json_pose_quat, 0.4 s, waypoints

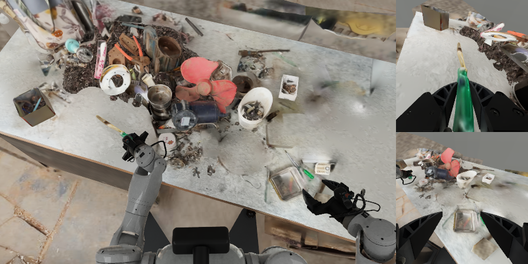R 256 -403 233, 74 34 -58, 41 -91 -2, 80. L 538 313 40, 64 53 -56, 74 -63 24, 28. Camera 4 10 1219, 43 -1 -90, 0 -100 1
{"right": {"position": [0.256, -0.403, 0.233], "rotation": [0.105, -0.871, -0.181, -0.445], "gripper": 0.080}, "left": {"position": [0.538, 0.313, 0.040], "rotation": [0.094, -0.777, -0.419, -0.460], "gripper": 0.028}}

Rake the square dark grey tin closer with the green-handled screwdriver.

{"left": {"position": [0.536, 0.314, 0.057], "rotation": [-0.020, -0.730, -0.468, -0.499], "gripper": 0.000}}
